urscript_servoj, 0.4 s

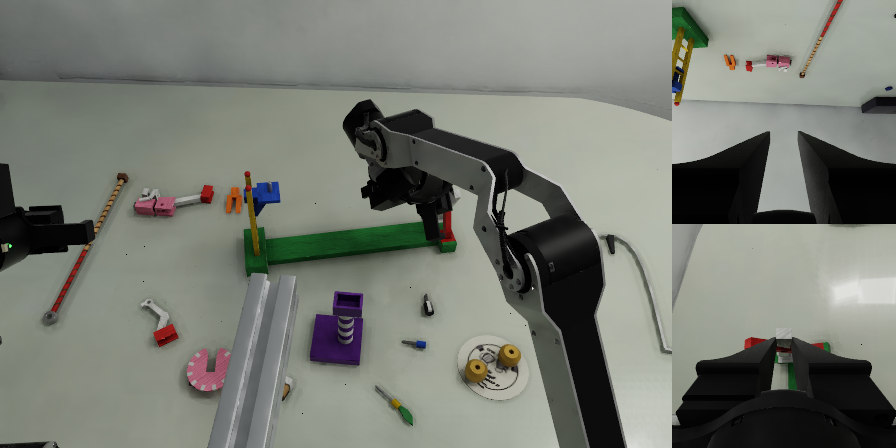R joints 29 132 107 -53 45 -69, 481 -167 114, 46 -55 -69, -88 -20 -43, 14. L joints 8 42 45 -38 0 0, 260 326 260, 81 10 -57, -13 99 -1, 24. Camera -122 -37 708, 66 5 -75, 8 -100 0
servoj([0.5113, 2.3082, 1.8641, -0.9293, 0.7815, -1.1987]) # right
rq_move(215) # right
servoj([0.1395, 0.7368, 0.7893, -0.6616, 0.0012, -0.0024]) # left
rq_move(184) # left

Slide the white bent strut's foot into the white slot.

servoj([0.5153, 2.3034, 1.8592, -0.9250, 0.7792, -1.2032]) # right
rq_move(255) # right
rq_move(181) # left
